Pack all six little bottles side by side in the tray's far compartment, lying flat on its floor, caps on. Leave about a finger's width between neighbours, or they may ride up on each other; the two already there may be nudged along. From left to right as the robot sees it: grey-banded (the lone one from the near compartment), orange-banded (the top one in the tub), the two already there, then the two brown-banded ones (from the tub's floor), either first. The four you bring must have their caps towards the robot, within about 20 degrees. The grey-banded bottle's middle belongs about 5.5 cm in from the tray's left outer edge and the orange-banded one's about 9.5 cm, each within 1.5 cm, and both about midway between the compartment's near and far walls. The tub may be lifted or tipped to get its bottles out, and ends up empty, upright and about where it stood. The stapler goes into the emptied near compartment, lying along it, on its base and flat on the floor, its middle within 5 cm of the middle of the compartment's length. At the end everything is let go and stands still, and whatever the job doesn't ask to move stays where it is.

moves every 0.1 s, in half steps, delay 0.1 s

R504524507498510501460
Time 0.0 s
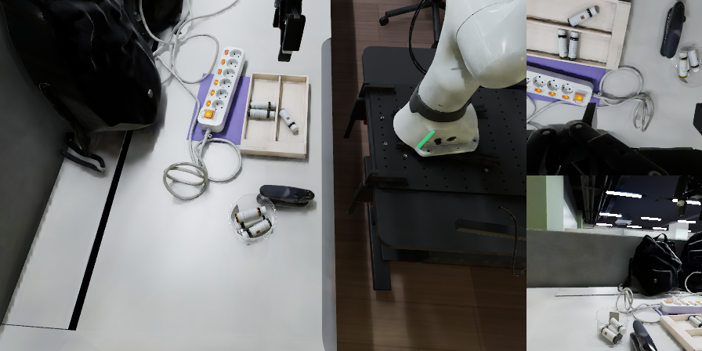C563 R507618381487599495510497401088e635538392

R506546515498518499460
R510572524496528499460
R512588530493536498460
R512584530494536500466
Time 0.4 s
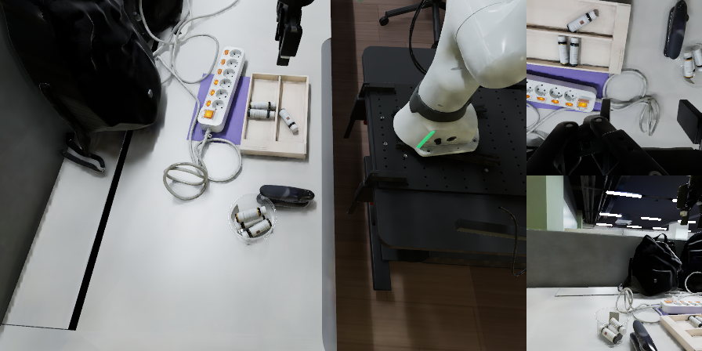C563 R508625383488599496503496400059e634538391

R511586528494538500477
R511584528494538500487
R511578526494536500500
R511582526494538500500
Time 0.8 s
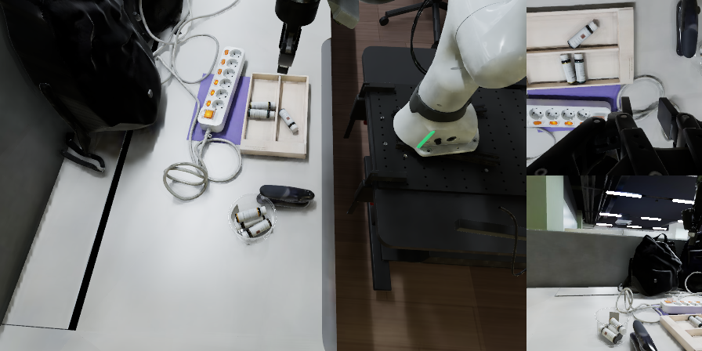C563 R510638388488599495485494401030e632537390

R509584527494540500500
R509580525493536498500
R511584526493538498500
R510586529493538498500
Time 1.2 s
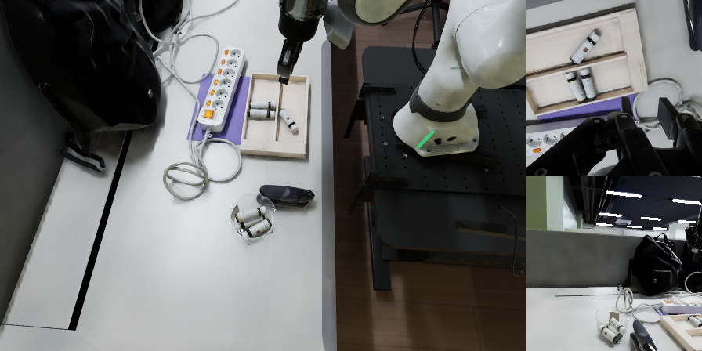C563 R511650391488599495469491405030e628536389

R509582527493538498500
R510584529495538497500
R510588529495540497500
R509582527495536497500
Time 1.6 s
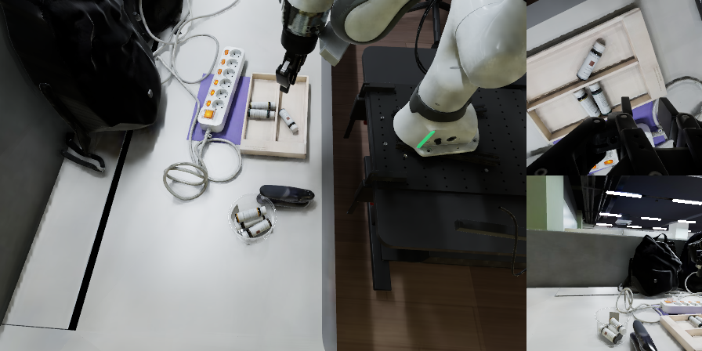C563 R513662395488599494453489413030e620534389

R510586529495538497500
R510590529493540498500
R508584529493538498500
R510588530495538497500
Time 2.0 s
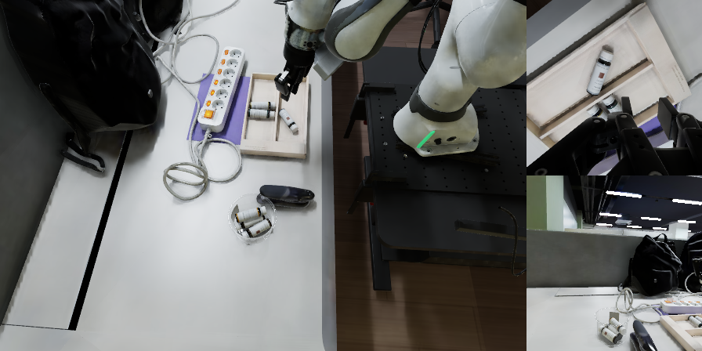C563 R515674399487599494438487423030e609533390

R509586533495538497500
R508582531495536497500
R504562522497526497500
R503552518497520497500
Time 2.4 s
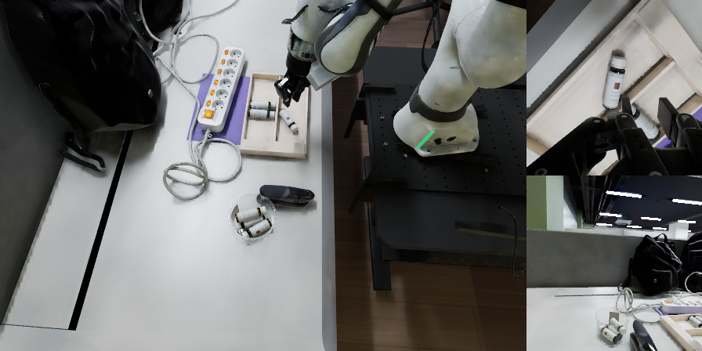C563 R517686403487599494424486436030e595534392

R496542518498516499500
R494538516496514499500
R492534517498512501500
R492530517498510501500
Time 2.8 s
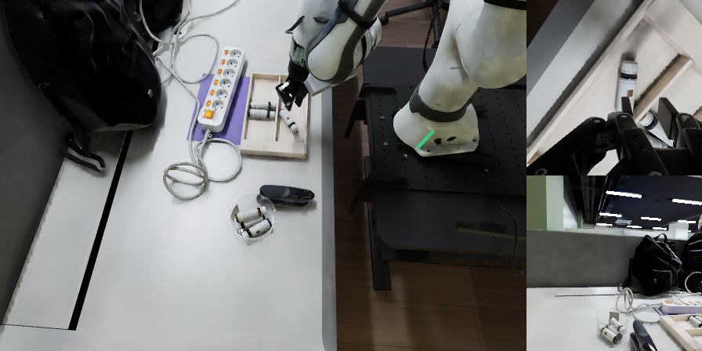C563 R519692405488599493418486444030e586535392

R491526515500508500500
R492524510
R492522508500506500500
R491520506
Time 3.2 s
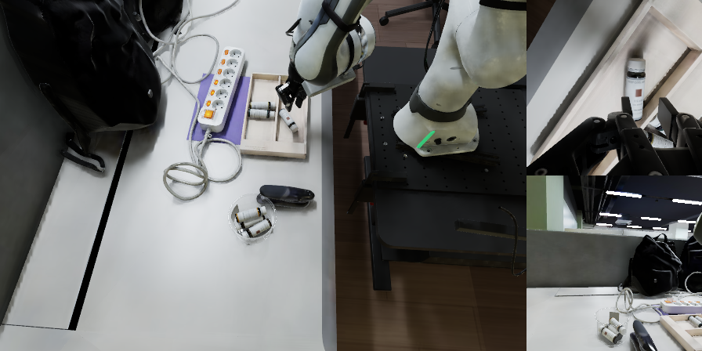C563 R519696407488599493416486448030e580537392

R491516506500504500500
R491512506
R491506506
R491502504
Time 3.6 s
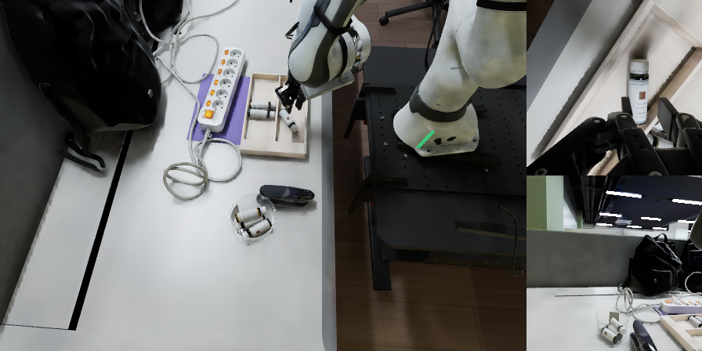C563 R519698407489599493414487450030e577538392

R491500504
R491500504
R493500504
R495500503
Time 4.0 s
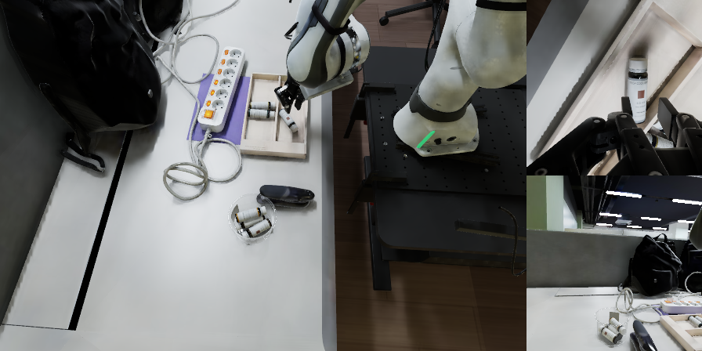C563 R519699407489599493414487450030e576538392

R499500504
hold
hold
hold
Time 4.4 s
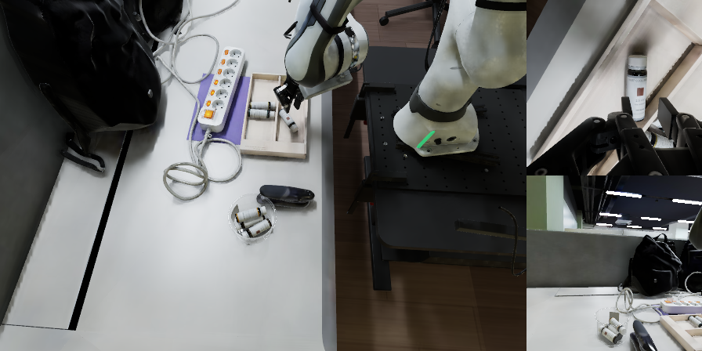C563 R518699408488599493415487450030e576538392

hold
hold
R497520495504500493500
R494538493507500486500
R492550492509502481500
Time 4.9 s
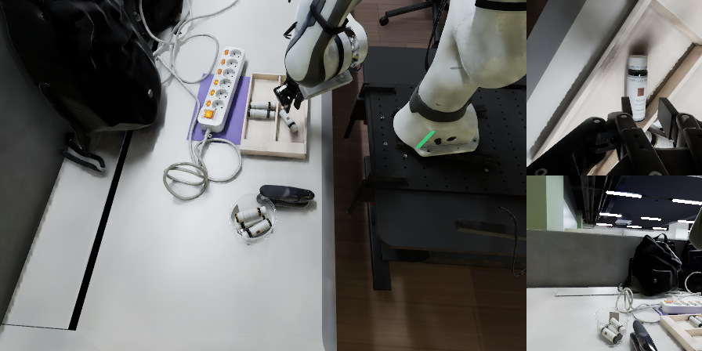C563 R518699408489599494415488449030e575539392

R492546494510502483500
R495542495507504488500
R496536499505504495500
R496528501
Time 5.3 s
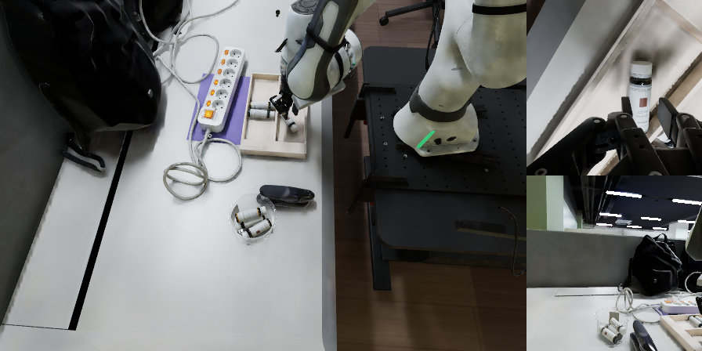C563 R517705407496600497414495449030e568542391

R496524501
R498522499
R498520501
R498520501
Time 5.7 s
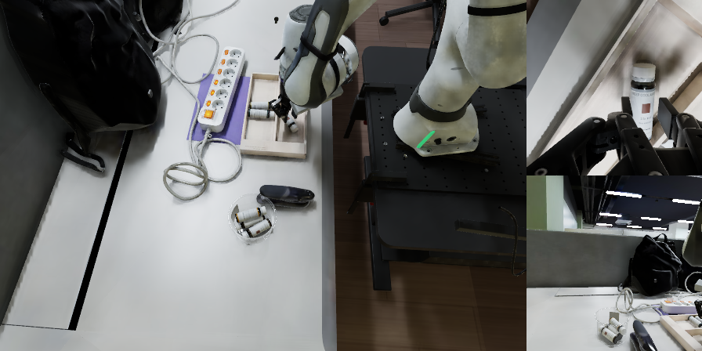C563 R517709407497600498414496450030e564544391

R500522500
R498518499
R498512499
R498508501
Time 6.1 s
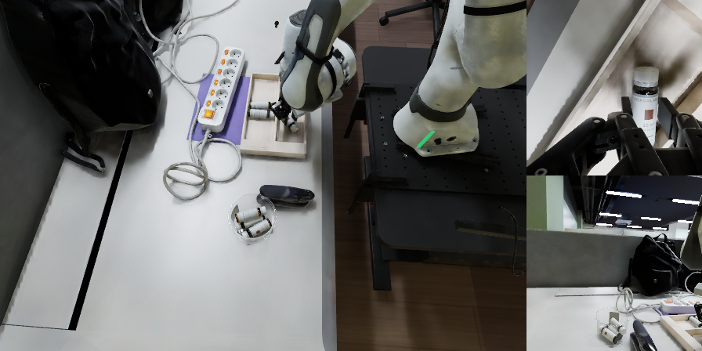C563 R517711407497600498413496450030e561546392

hold
hold
hold
R498500501500498500470
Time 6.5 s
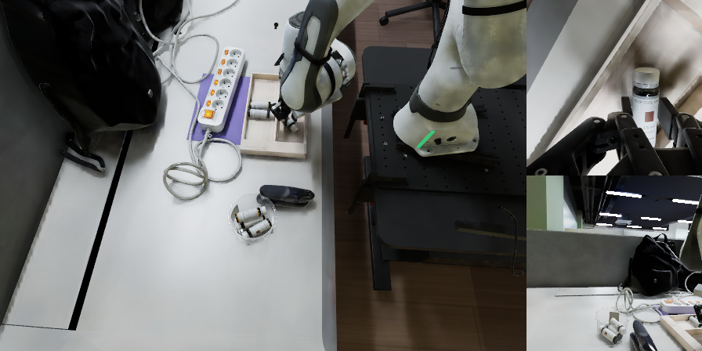C563 R517712407497600498413496450030e560547392

R500500500500498500470
R500500500500500500473
R500500500500500500477
R500500500500500500477
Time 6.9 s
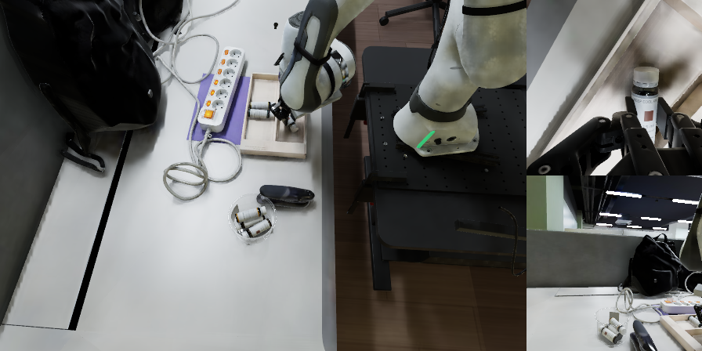C563 R517712407497600498414496450023e560547392

R500500500500500500477
R504496499
R508490498
R508484498
R509478496
R511472495
R513464493501498502490
R513458488
R515454488499498502490
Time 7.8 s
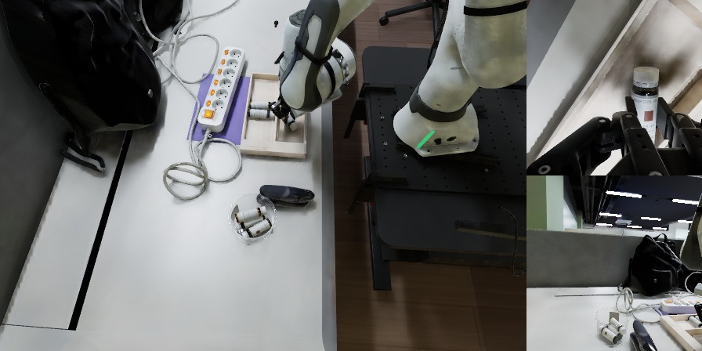C563 R517710408496600499414496449023e561546392

R517446487499500502490
R519440485497500505490
R513432480495496503490
R510424475493490504490
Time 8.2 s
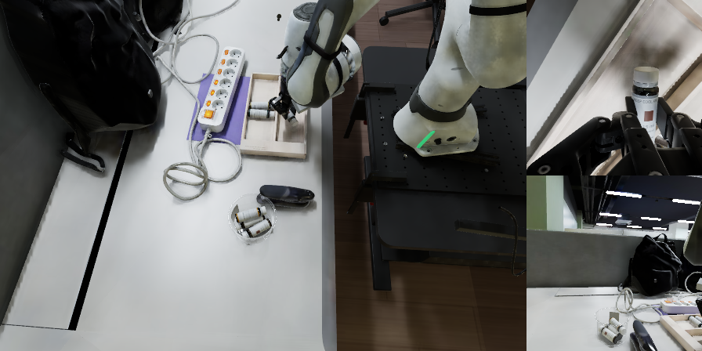C563 R517705408493600501415495448023e567543390

R496438468491478498490
R488454462488466495490
R481472458487460489490
R471486462486454487490
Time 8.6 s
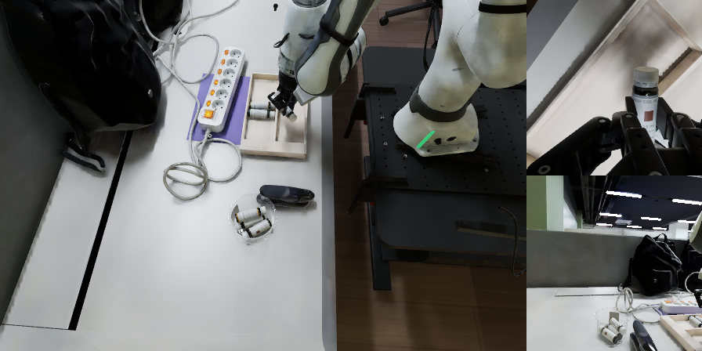C563 R514699405493600497422493438023e575539391

R464494466486450487490
R459498471486448487490
R459504476486448487490
R459508478484448488490
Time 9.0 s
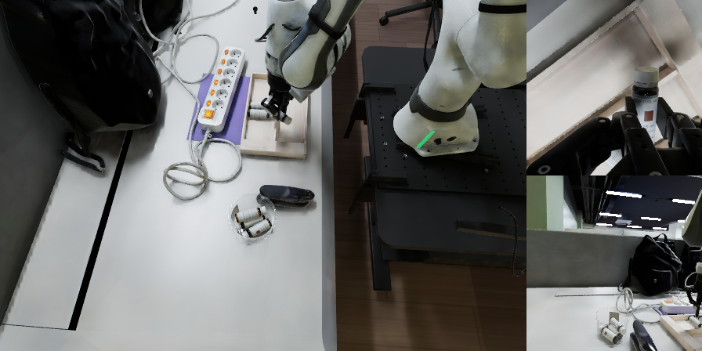C563 R509697400499599489438491422023e574539391

R461512477484450488490
R463512479485452489490
R473510484489464490490
R478512485490468492490
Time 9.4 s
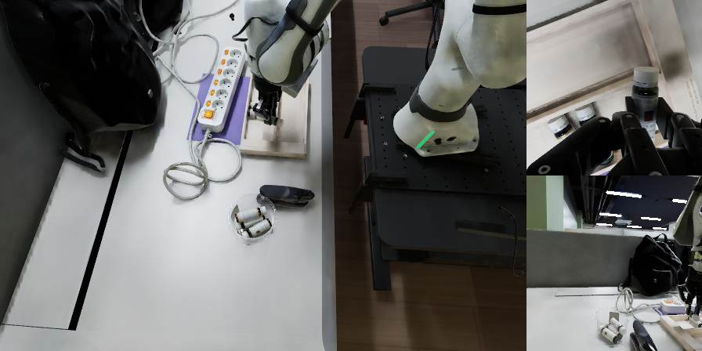C563 R503698397506598483459487410023e568542391

R482510486490470492490
R486508487488470493490
R489506490490478492490
R492508492490478494490
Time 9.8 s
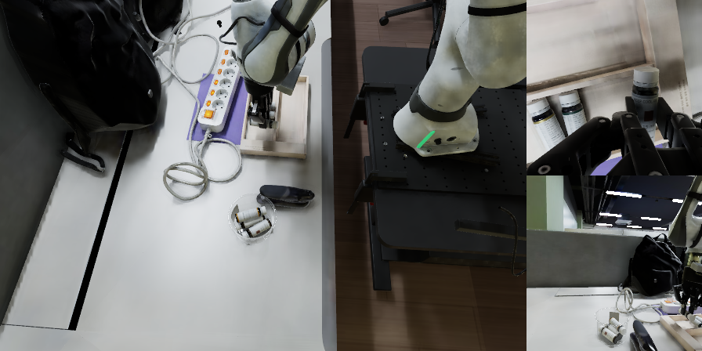C563 R499699395510597479472483406023e564544392

R494510491490478494490
R496514491490476494490
R496514491488478495490
R498510492492484494490
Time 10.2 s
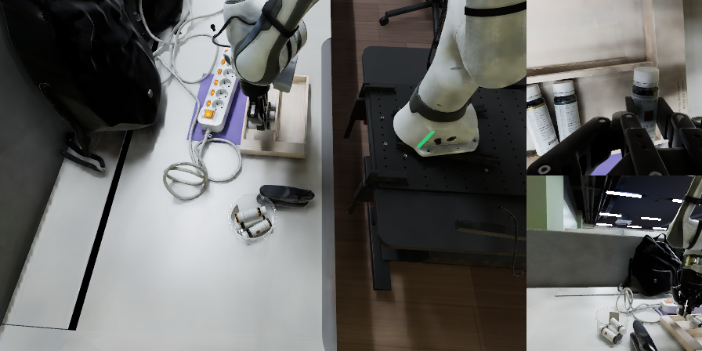C563 R498701394513596477483479404023e561546393

R500504494495492495490
R502500493497496495490
R504496493497498495490
R505496495497498495490
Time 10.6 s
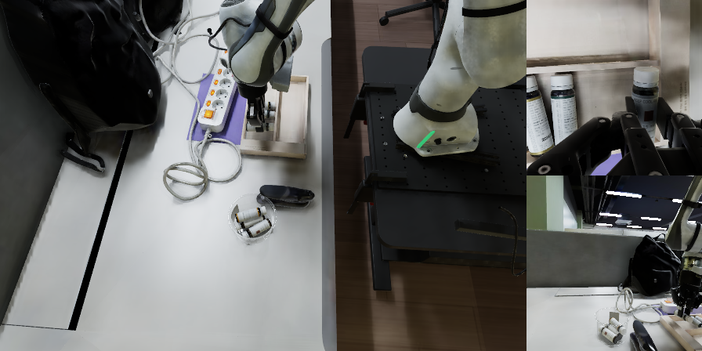C563 R497703394514596476487477403023e559548393

R505494495
R503496497
R504498499
hold
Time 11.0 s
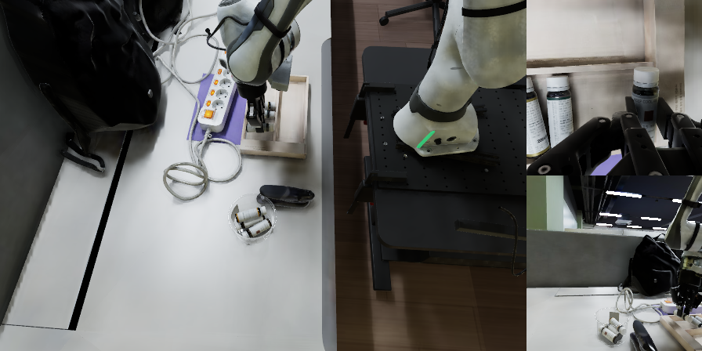C563 R497702393516595474487476404023e558548393

hold
hold
hold
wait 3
R501508502
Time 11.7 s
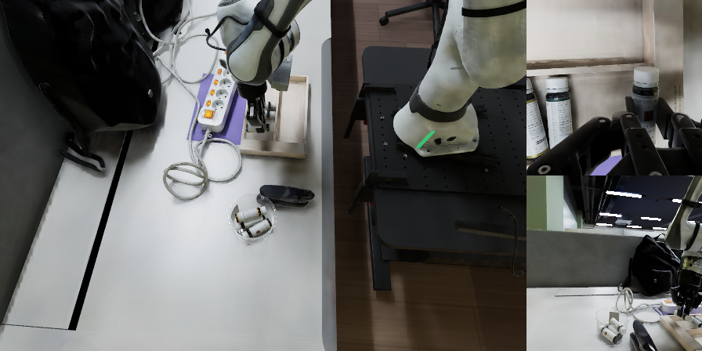C563 R497702393517595474487476404023e558548393

R502516501
R498520501
R492522502
R484520502
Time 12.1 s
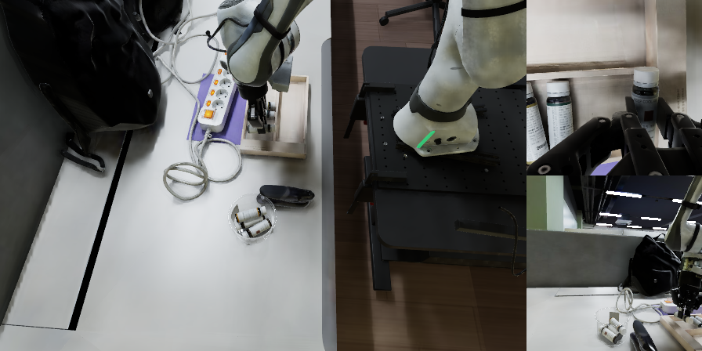C563 R498703393518595474487476404023e557549393

R478516502501500502490
R478516502
R482514501
R487518499500500500490
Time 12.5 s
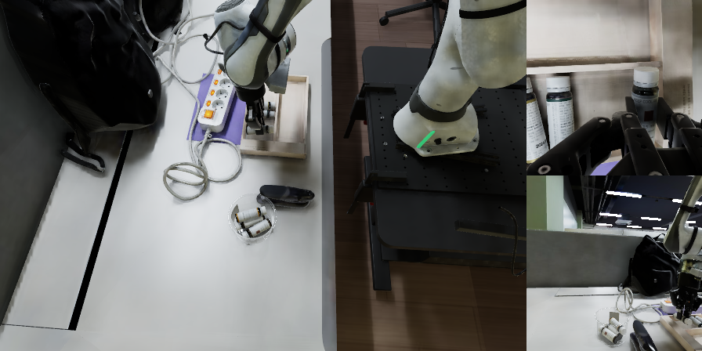C563 R497705394518595474487476404023e555550394

R491520498
R493516498
R493518498501500504490
R493518498502500508490
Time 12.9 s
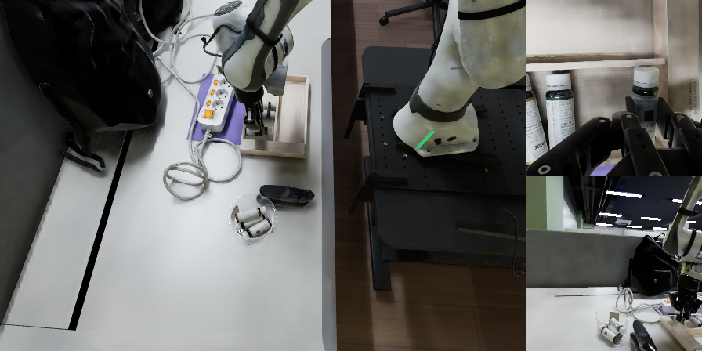C563 R496708394519595474487477404023e553552394

R493514498501500510490
R495516497502502516490
R499518496502502522490
R503514497501502518490
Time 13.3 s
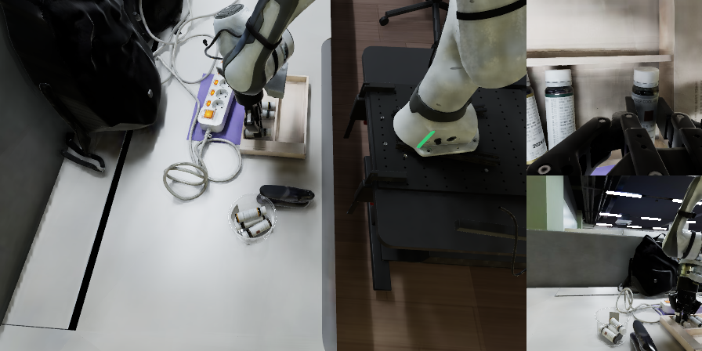C563 R495710394516596475489477403023e552553394

R505508497501502512490
R506504498500502508490
R505502497502502506490
R505502497502504506490
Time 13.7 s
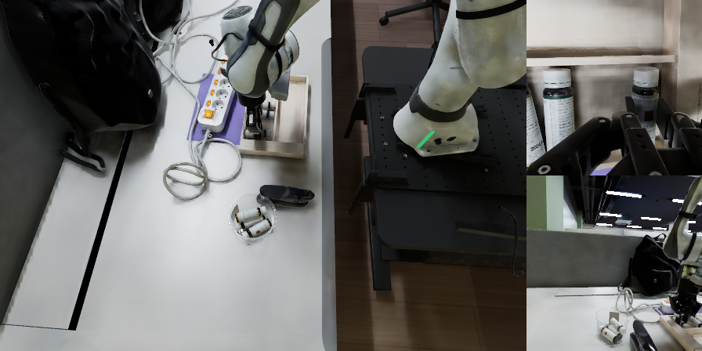C563 R495711394512596475490476403023e553552395

R505502497502504506490
R506502498
R506502498
R506500498
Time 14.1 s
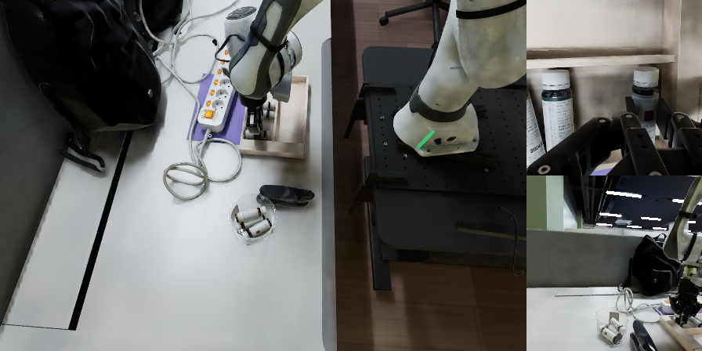C563 R495711394509597476489477403023e553552394

R504500499
R504500499
R504500499
R504500499
R504500499499500498514
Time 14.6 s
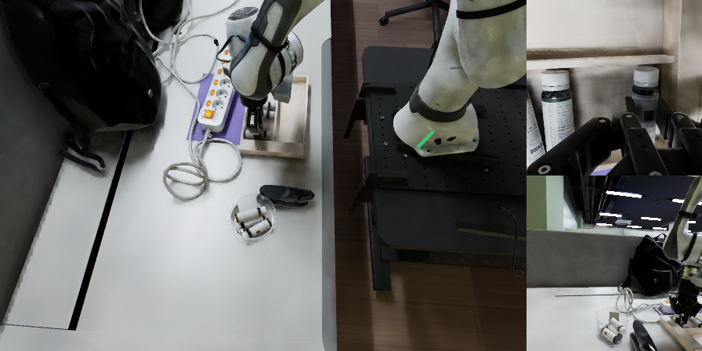C563 R495711394509597476489477403023e553552394

R504498499499500498505
R504498499499500498505
hold
R492494500
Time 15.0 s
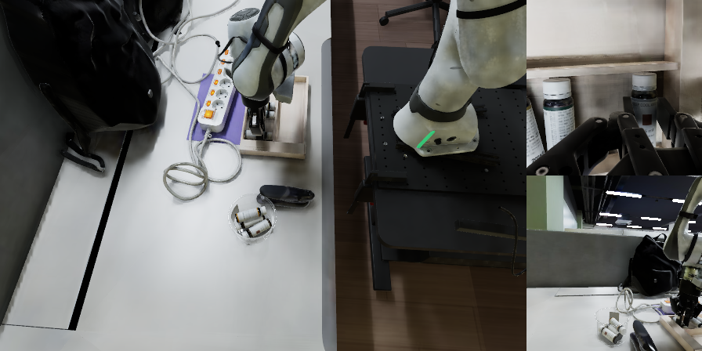C563 R497712393510597476489477403028e553552394

R490494501
R490494501
R490494501
R492494500
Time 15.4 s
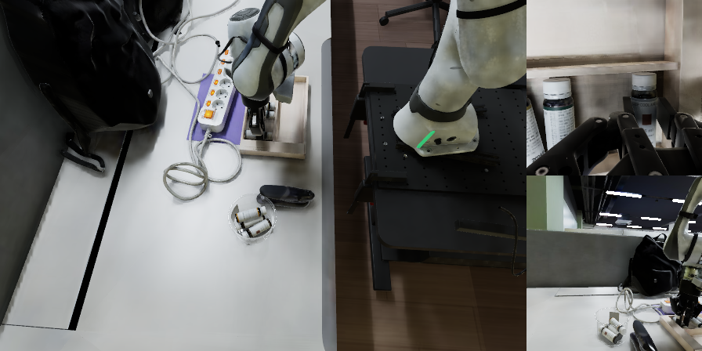C563 R496711393510597476489477403028e553552394

R496496501
hold
hold
hold
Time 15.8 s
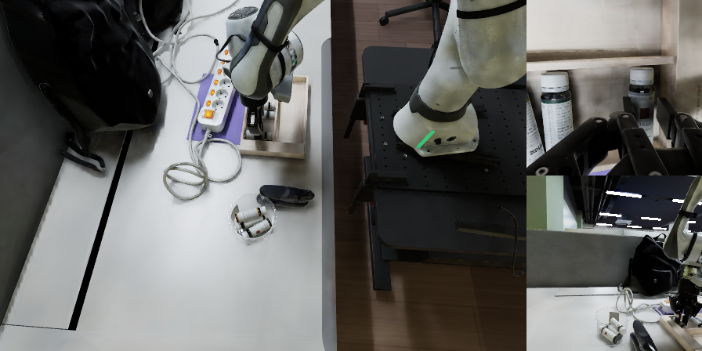C563 R496711393509596475489476403028e554552394

hold
R500480506
R497458511
R494426493505494503500
R493402473510490506500
R496396431519486509500
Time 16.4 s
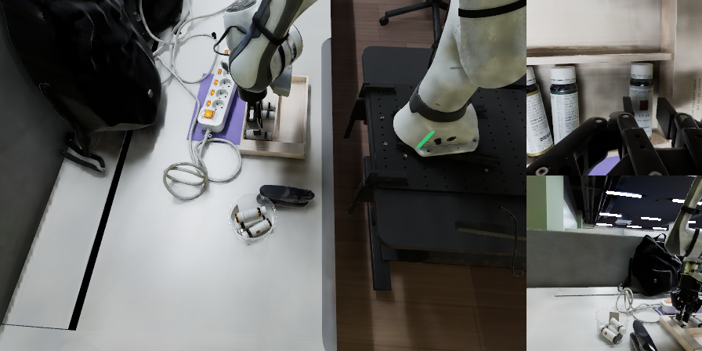C563 R494706395509597476491477403028e557549394

R506398397524482512500
R515426382526482512500
R516454386524484512500
R514476401522486513500
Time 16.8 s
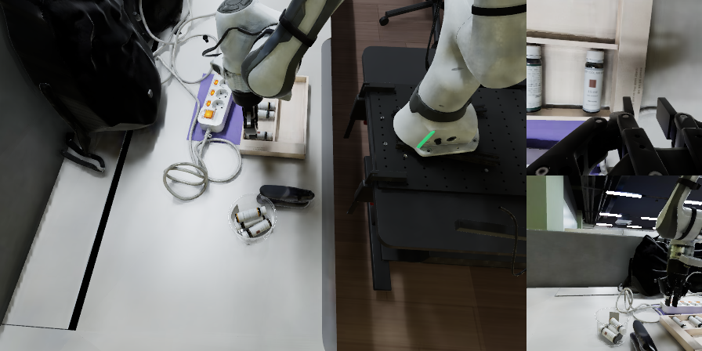C563 R493692381507599486501486401028e568542388

R508494411521488511500
R502502413520488511500
R497504410520488511500
R494504405518488512500
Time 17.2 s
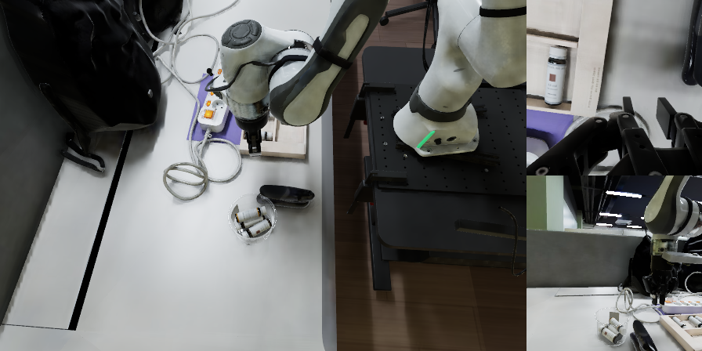C563 R494689366504600497509497400028e572541383

R491506401518488512500
R486506398517488510500
R483510397519488509500
R483514397519488508500
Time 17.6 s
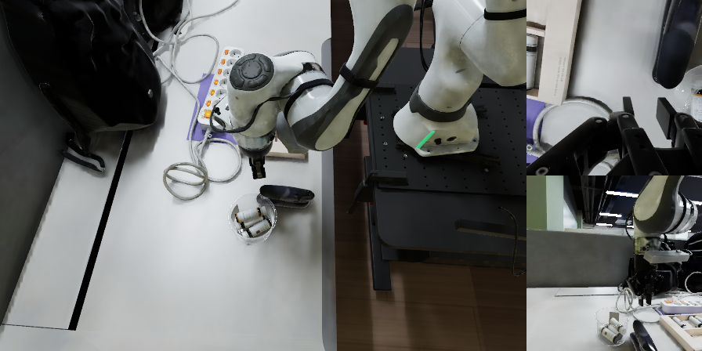C563 R495688352499600507516507402028e573541378

R485516405518488506500
R487518425516492504500
R486522438513492503500
R486524448513494503500
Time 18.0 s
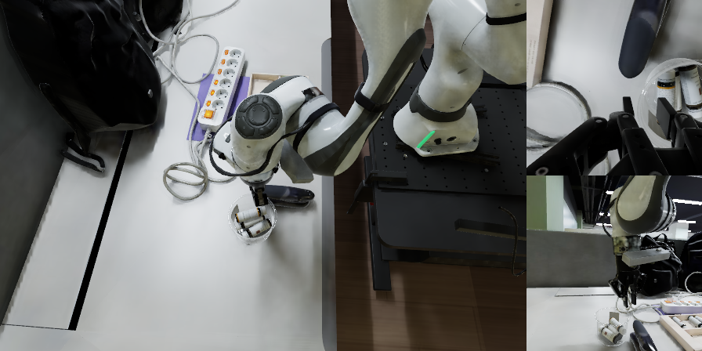C563 R494688340496599514522515404028e572543372

R487524452511494501500
R490524453511494501500
R491524457509494502500
R492522463507496502500
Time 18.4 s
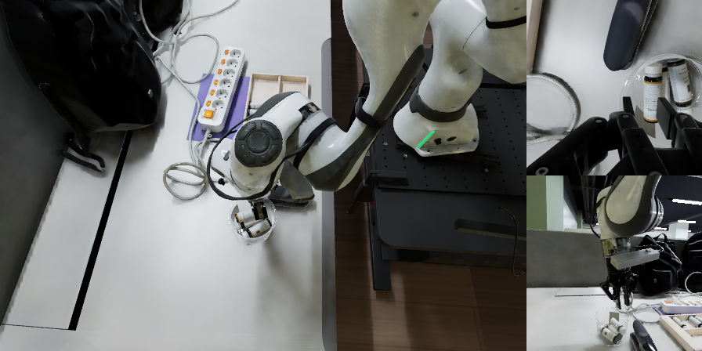C563 R494689334495598519524520405028e570545368

R493522467507496502500
R494520469507496502500
R494520469506496500500
R496518468504496501500
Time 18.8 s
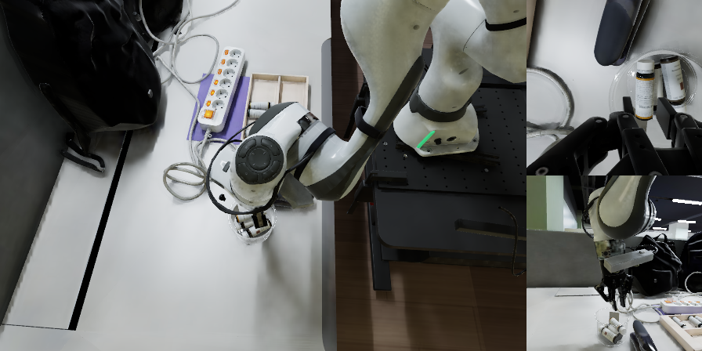C563 R493690331494597522526522406028e569546366

R495518472
R496516478
R498516484
R498514486
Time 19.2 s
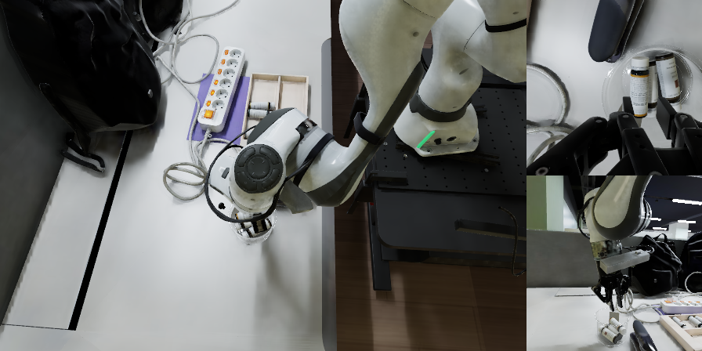C563 R493691329494597522527523407028e568547365

R498514486
R498514486
R500514485
R499510490
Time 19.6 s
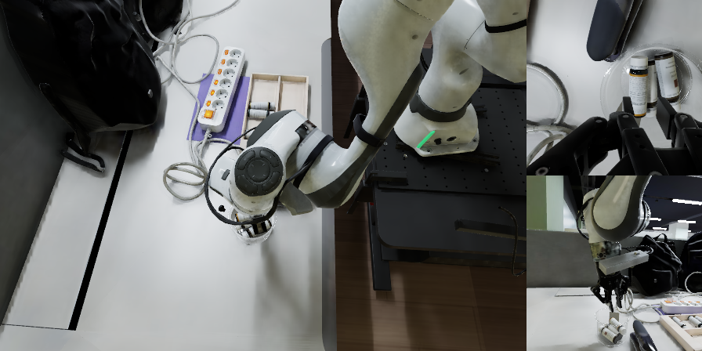C563 R493692328494597523527524407028e567548364

R498506494
hold
hold
hold
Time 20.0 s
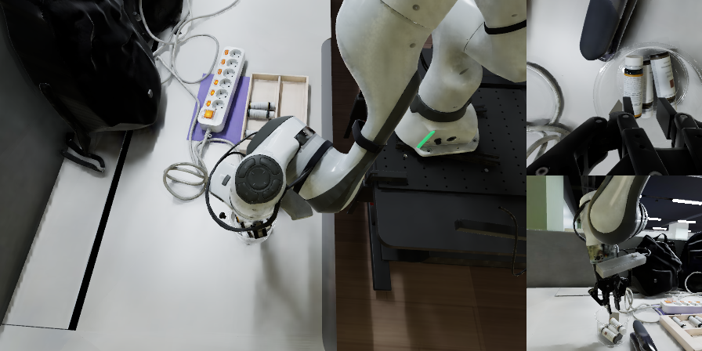C563 R492693327494597523527524407028e567549363

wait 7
R501510504
R500522506
R497542511500498500500
R495558514
R495558512
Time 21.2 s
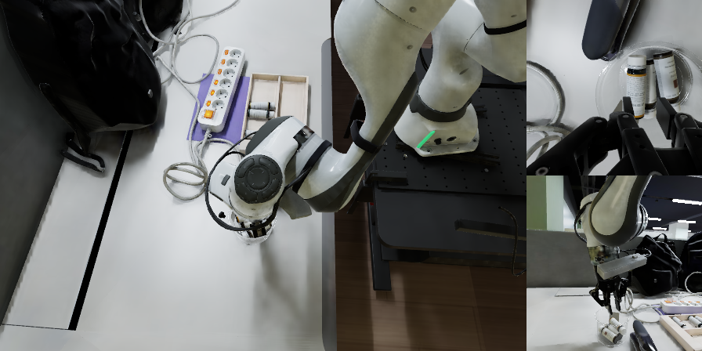C563 R492695328493597524528525407028e566550362

R496556509
R495548505
R493542504
R492530502
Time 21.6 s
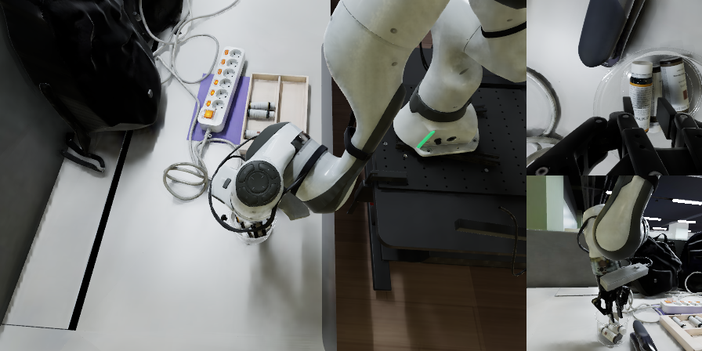C563 R492702330494597524528525407028e563553360

R492526502
R492524500
R492520500
R492522500
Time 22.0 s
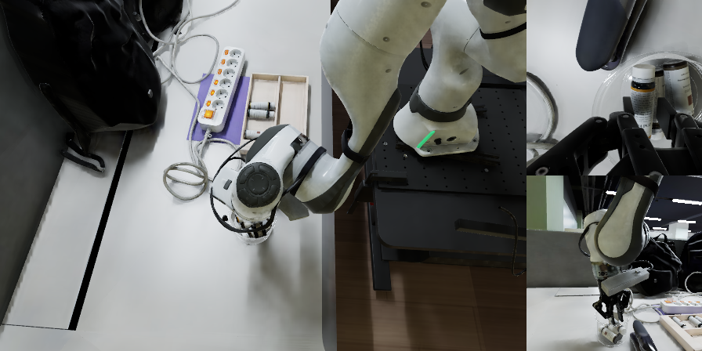C563 R492704331494597524529525407028e561554359

R492524500
R492526502
R492526502
R492522502
